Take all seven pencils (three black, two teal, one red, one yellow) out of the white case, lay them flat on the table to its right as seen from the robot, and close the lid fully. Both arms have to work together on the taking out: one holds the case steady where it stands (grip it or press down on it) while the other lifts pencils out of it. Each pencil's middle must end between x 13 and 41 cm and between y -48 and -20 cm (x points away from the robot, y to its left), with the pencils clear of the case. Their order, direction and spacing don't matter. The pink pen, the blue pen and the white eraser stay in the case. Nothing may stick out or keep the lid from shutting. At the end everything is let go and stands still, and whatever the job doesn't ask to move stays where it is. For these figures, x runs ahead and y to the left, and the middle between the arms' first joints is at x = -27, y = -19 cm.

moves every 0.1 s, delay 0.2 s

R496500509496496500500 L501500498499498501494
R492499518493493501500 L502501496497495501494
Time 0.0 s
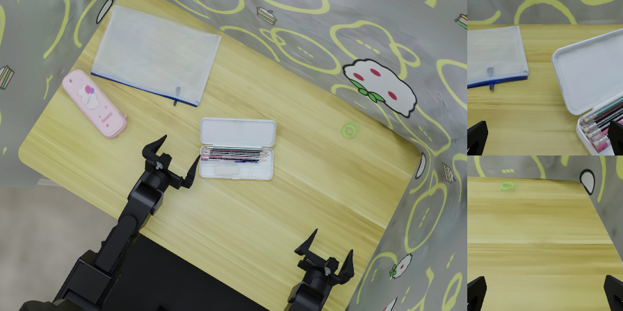C584 R567802227549537579585497448099e514797119 L470803289548537580586499449099e399798192

R484494538487484500495 L506500492495491501482
R479493550481477499495 L512497488494489500486
R479490554480474497478 L516495485494490499480
R478492552479473497481 L515494487494490500487e524502497
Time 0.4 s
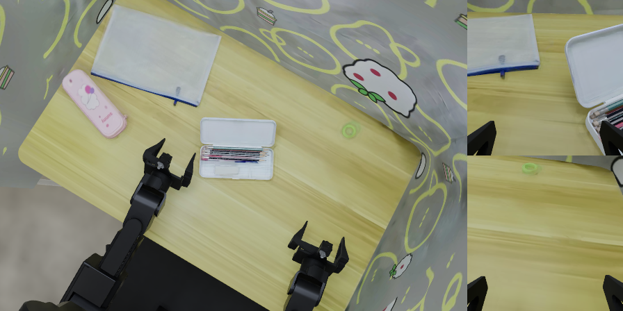C584 R561804236535552578593493463096e521797127 L468805288537544582591501458082e403799190

R477497547477473496472 L513493490495489500479e521501504
R478498545477473494482 L516492492496491501487
R477499542477471492473 L516495492495489500480
R478501540477471490483 L517498491494489500487e527500507
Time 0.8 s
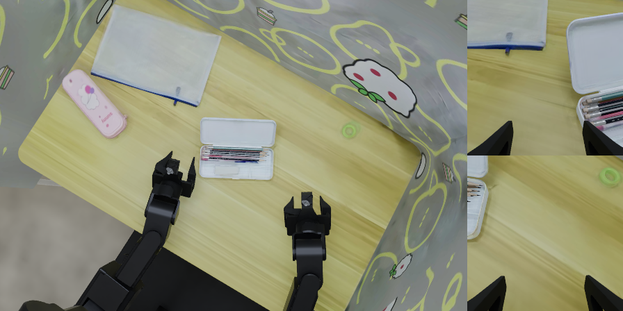C584 R549801256507575566599484507060e539790150 L470806283521552583597501475053e412800187

R475502538478471488474 L517503491492490501481e520500515
R473503535479470487483 L515503495495492504488
R474505529480469485482e507443566 L514505496497496501494
R478506525480469483491e499438565 L519509491e503500510
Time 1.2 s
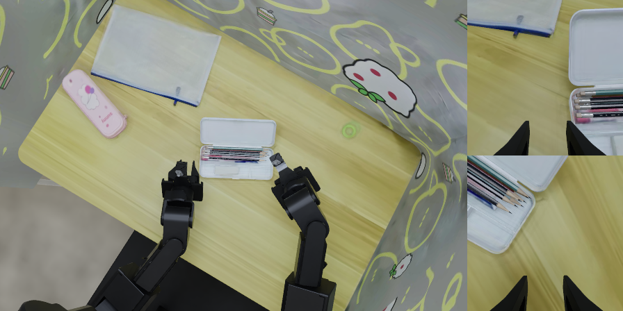C584 R538801271497592540581479554025e550773177 L473805279505560580600502493026e421800188

R484508517482468479495 L515510492e493501516
R482509513484469479500 L514510496501503502500
R486512504487473481500 L511508499
R491511498489477484500 L512507497e497500518
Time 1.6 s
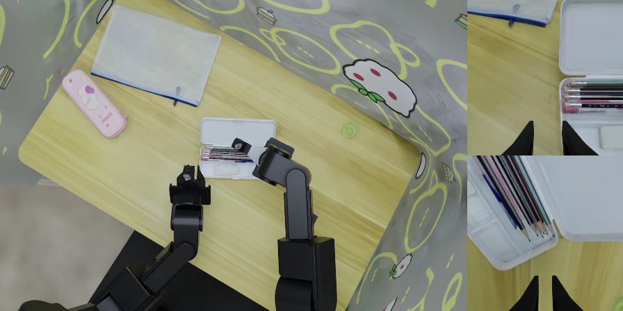C584 R527802281507598517540481590011e548752201 L477808276502561579600502496023e422800190

R499506496493485488500e490477516 L509504498e493500523
R503502497496492492500e497482510 L508499504501503502500
R505498500499495495500 L502500505
R505498501500499497500 L503501503e500499508
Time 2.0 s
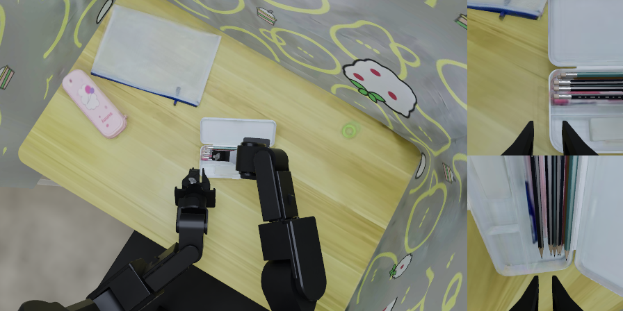C584 R522806280521597508508490599011e540742211 L479810275503561579600501495023e421800194

R504498501 L502500502
R503497501 L503499503
R503497501 L502500502
R502497502
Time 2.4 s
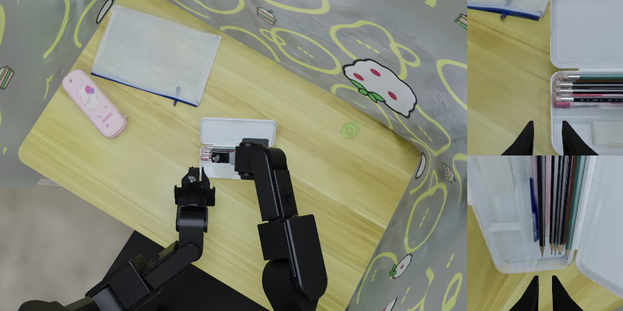C584 R522807280523597508506490599011e540740212 L479810275503561579600501496023e420800196

R502498502
R501498501
hold
hold
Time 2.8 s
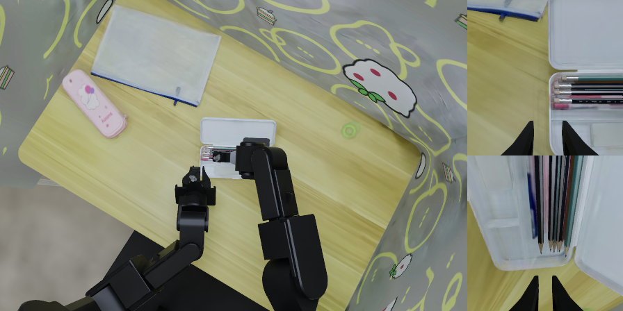C584 R523806280524597508506490599011e540740212 L480810276503561579600502495023e420800197

hold
R499504500498500500500 L500504501
R500508499496501500500 L500508502
R503509499497501499500 L500512502500500501488
R505509499 L499513503500500501488e493499513
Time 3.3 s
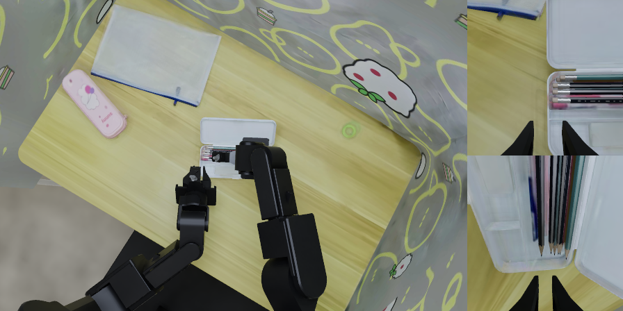C584 R522807280523597507506492599011e539740213 L480811276503562579600501495023e420800197

R506510498 L499512503500499501494e492499516
R505510499 L500508505502501502500
R503511499e497494503 L502506501
R502510499e497493504 L500505498
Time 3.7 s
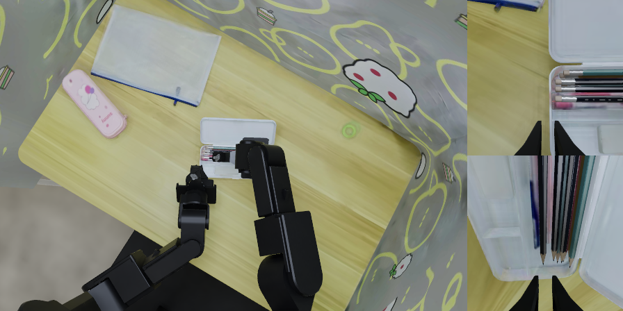C584 R523810280523597505506493600011e537739214 L480815277503561579600502495010e418799201

R504504499 L500505498e496499507
R504501500 L500505498e496499509
R502500500 L500504498500501502489
R502500500 L499504497499500501489
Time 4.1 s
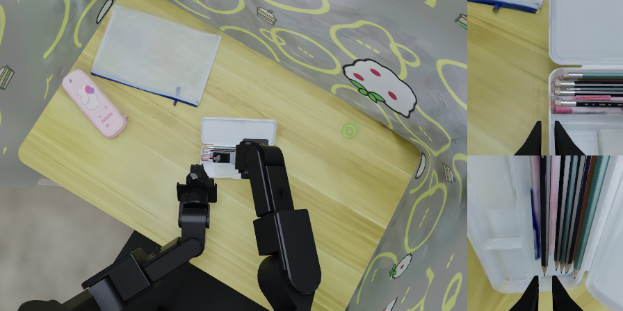C584 R523813279523597505506494600011e536737215 L480816278503560580600501496010e418799203

L499504497
R502501500 L498503498e498499505
L499503498
R502500500 L500503498
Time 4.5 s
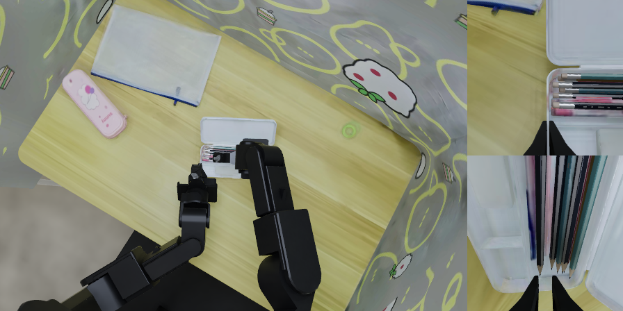C584 R523813279523597505506494600011e536737215 L481816278503560580600501495002e417799204

L499503499
L499503499
L500503499
L500502499
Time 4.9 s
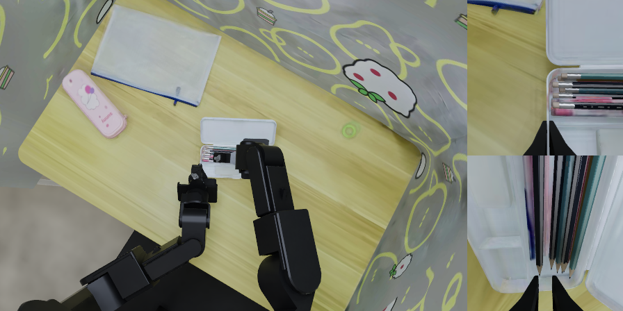C584 R523813279524597505506494600011e536737215 L481816278503560580600501495002e417799205

L500502499
R502501497502500500500 L500502499
R503502495503501500500 L500502499
R501504492503500502500 L499502500
R498508492 L500502499
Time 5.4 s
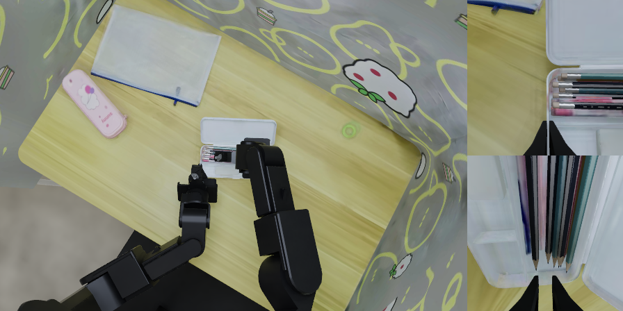C584 R525812280526596507507491599011e537737215 L481816278503560580600502495002e417799205

R496507495 L500502499
R495506498 L500502500
R495507499 L500502499
R495507498 L500502499
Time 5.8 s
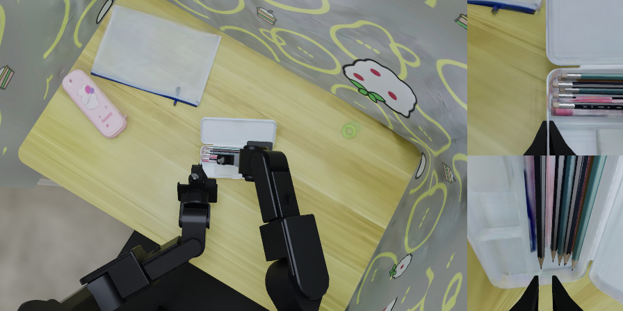C584 R525813279525596509507489599011e541739213 L481816278503560580600502495002e417799205

R496506497 L500502499
R495505497e498499501 L500502499
R496505497 L499502499
R497503497 L500502500
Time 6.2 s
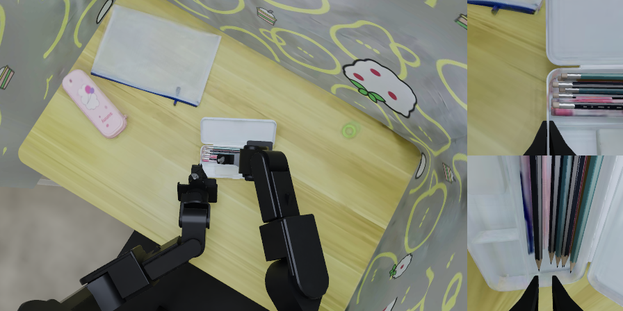C584 R525814279525596509507489599011e540739213 L481816278503560580600502495002e417799205

L500502499
R498501500 L500502499
R498501500 L500502500
L500502499
R498504499 L500502499
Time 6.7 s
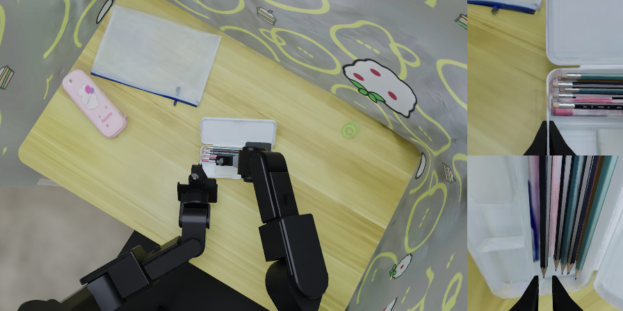C584 R524815278524597508507490599011e540739213 L481816278503560580600502495002e417799205

R497507499 L500502499
R498509499 L500502499
R499511498 L500502500
R500510497 L500502499
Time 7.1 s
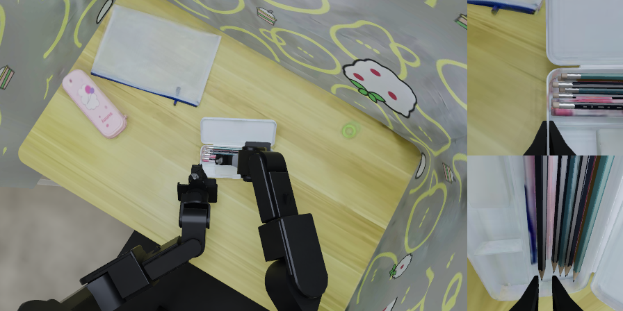C584 R524816279524597509507489599011e540739213 L481816278503560580600502495002e417799205

R500508497 L500502499
R500506497499500499489 L499502499
R500505496499500499489 L500502499
R499507495 L500502500
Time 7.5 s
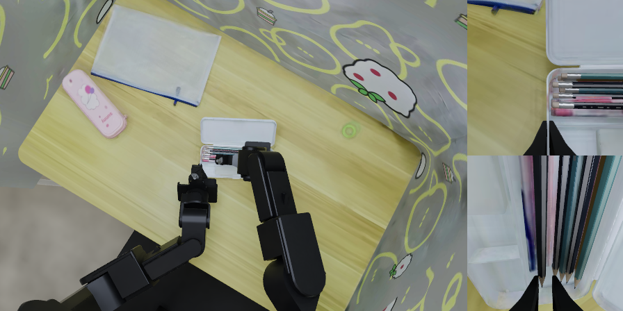C584 R524817279524597509507489599007e539739214 L481816278503560580600502495002e417799205

R498508494 L500502500
R499501496 L499502499
R498493499 L499503499
R499485501 L500502499
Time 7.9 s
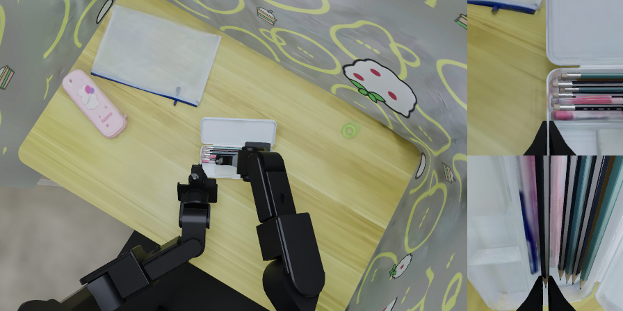C584 R524818279525596509507489599004e539740213 L481816278503560580600502495002e417799205

R499480502 L500502499
R502480504 L500502500
R503485502 L499502499
R503493500 L499502499
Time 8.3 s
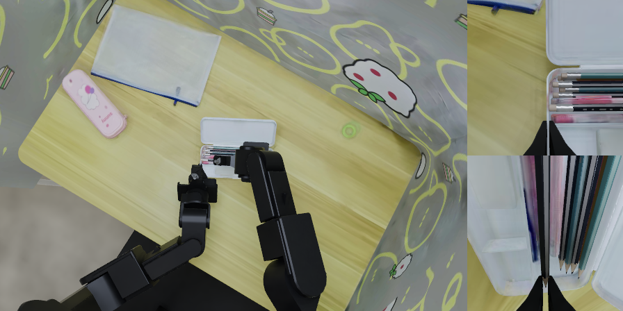C584 R523813278526596508507490599004e539739213 L481816278503560580600502495002e417799205

R502497500e505494500 L500502500
R503498500e503494500 L500502500
R506497501 L500502499
R505498501 L499503499
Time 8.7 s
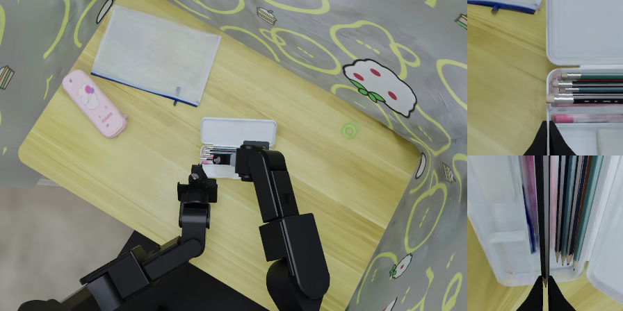C584 R523811278524597508507490599004e541738213 L481816278503560580600502495002e417799205

R505499500 L499502500
R504499500 L500502499
R502499500 L500502499
L500502499
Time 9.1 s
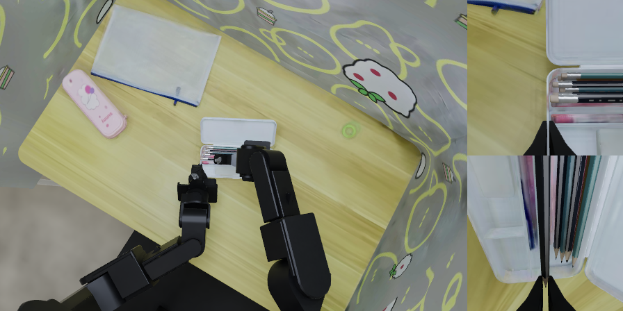C584 R524811279524597508507490599004e541737213 L481816278503560580600502495002e417799205

L500502499
L500502500
L499502499
R511499500500499501496 L499502499
R522498500501498502496 L500502500
R550495499501498501496 L500502499
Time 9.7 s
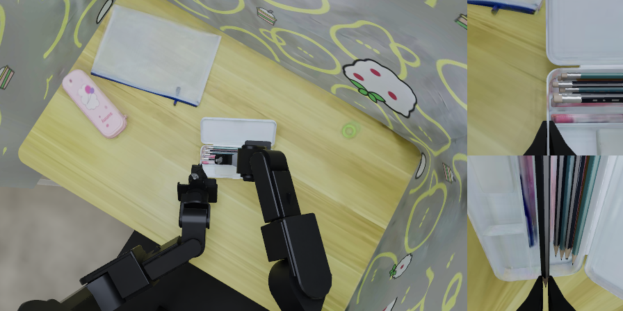C584 R524811279523597509506490599004e542736213 L481816278503560580600502495002e417799205

R566494497501497501496 L500502499
R575493496502498498496 L500502499
R575494495502499497496 L500502499
R571501492502501497496 L500502499
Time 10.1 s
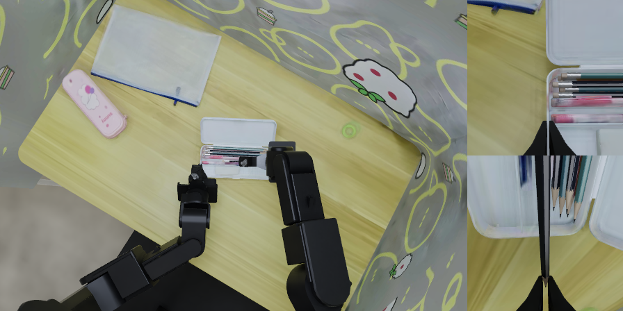C584 R542809279519597513501487599004e550730210 L481816278503560580600502495002e417799205

R571506492503503496496 L500502500
R562515489502505496496 L500502499
R553521486502507496496 L500502499
R531521489501506498496 L500502500
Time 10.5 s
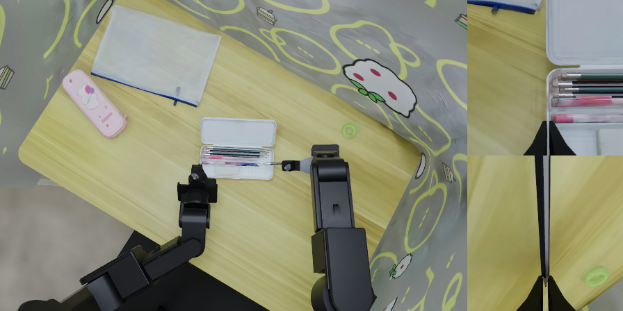C584 R568809277521596518500481598004e557724207 L481816278503560580600502495002e417799205

R517524487499505500496 L500502500
R507522491499503500496 L499502499
R503518493 L499503499
R499511496498501500514 L500502500
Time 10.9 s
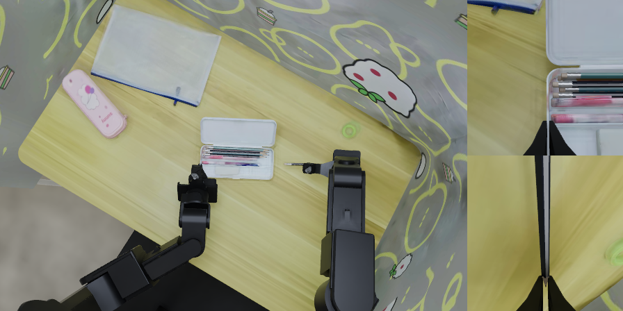C584 R580814275525595520505478597004e558726205 L481816278503560580600502495002e417799205

R497508497498500500514 L499502499
R496506499499500500511 L499502499
R497506498 L500502499
R496506498 L500502499
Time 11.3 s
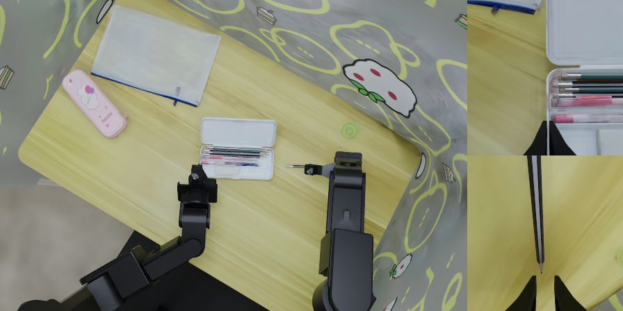C584 R581816274525595520506478597015e557727206 L481816278503560580600502495002e417799205

R496506498 L500502499
R496506498 L500502499
R498504498 L500502499
L500502500
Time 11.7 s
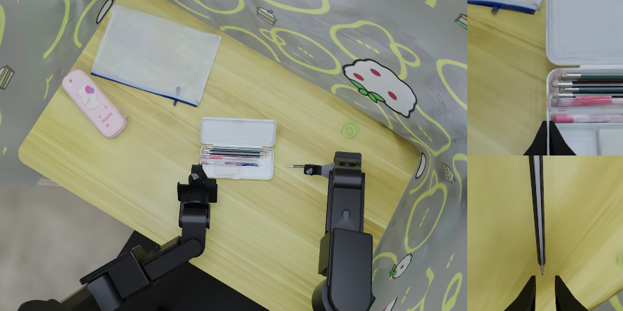C584 R581817274525595519506479597016e557727206 L481816278503560580600502495002e417799205

L500502500
L499502499
R490492502 L499503499
R481485504 L500502499
R450477512500498503500 L500502499
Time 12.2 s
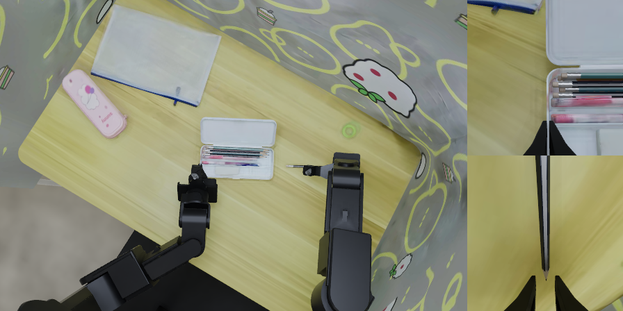C584 R581817273527595518507480598016e557728206 L481816278503560580600502495002e417799205

R435469516 L499502499
R422470522502497503500 L500502499
R413477524501496504500 L500502499
R410491520500496504500 L500502500
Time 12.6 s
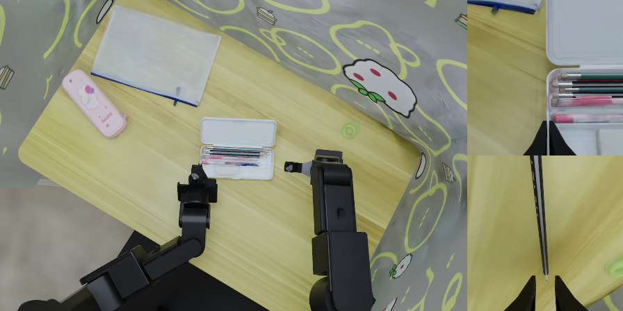C584 R565810275529595514509483598016e557728206 L481816278503560580600502495002e417799205

R414501515500497504500 L500502499
R430513510499498504500 L500502499
R446520509 L499502499
R474521504 L500502500
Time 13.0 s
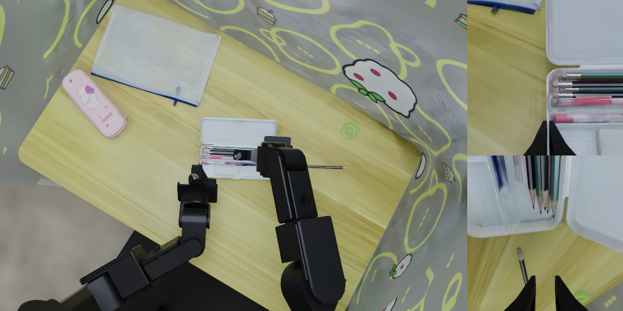C584 R533806283526595514506484598016e545733212 L481816278503560580600502495002e417799205

R493521499 L500502499
R506513497 L499502499
R506505498 L499502499
L500502499
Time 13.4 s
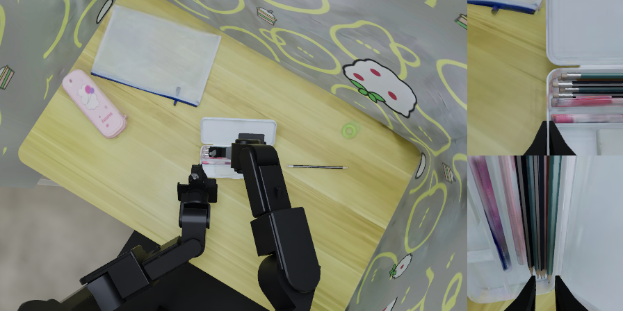C584 R521813285524596514506484599016e535736216 L481816278503560580600502495002e417799205

L500502499
L500502499
L500502500
L500502499
L500502499
R502503500 L500502499
R503507500 L500502499
R503510499 L499502500
R500511499 L500502500
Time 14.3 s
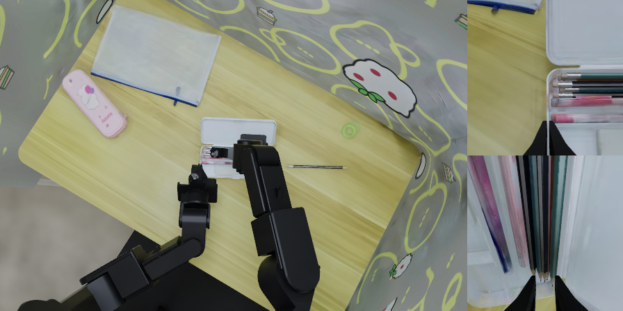C584 R522814285524596514506484599016e535736216 L481816278503560580600502495002e417799205

R497508498 L499502499
R498505497 L499502499
R498504496 L500502499
R498504495 L500502499
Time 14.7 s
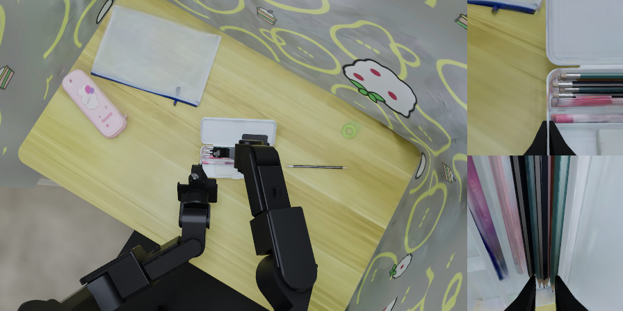C584 R523816285525596514506484598016e534736217 L481816278503560580600502495002e417799205

R497504494 L500502499
R496504492 L500502499
R497497493 L500502499
R498489495 L500502499
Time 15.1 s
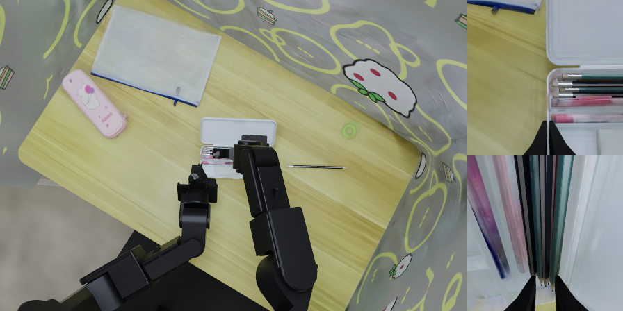C584 R523816284527595514506484598016e534737216 L481816278503560580600502495002e417799205

R498487501 L500502499
R496488506 L500502499
R497489510 L500502500
R497487513 L500502499
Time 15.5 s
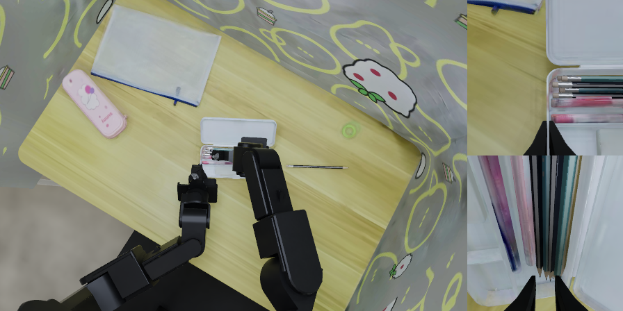C584 R522815283526596513506485599016e536737215 L481816278503560580600502495002e417799205

R499490510 L499502499
R501497503 L499502500
R503503498 L500502500
R501506496 L499502500
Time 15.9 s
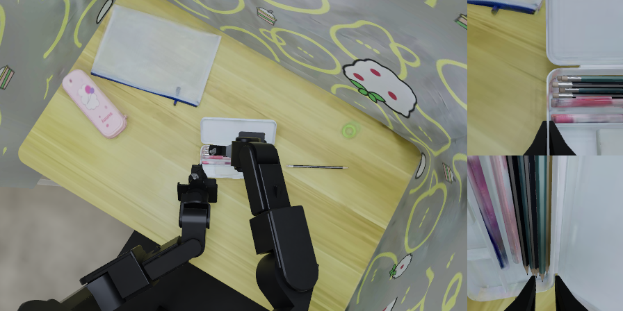C584 R520812286523596514507484598016e534735217 L481816278503560580600502495002e417799205

R500506495 L499502499
R500509495 L499502499
R501509497 L499502500
R503506498 L500502499
